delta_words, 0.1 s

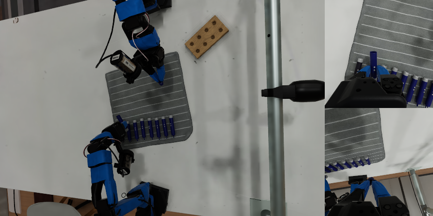R -195 548 42, 17 65 -74, 98 -16 8, 4. L -349 611 -95, -9 96 25, 90 -2 44, 11. Camera 665, -34 94 -7, 94 34 0

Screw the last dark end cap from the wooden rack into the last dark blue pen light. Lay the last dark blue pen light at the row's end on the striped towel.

R left 18 up 6 near 4 tipnear 3 cw 1 tipleft 2 close 4 L right 29 up 6 away 12 tipaway 1 cw 8 tipleft 1 close 11
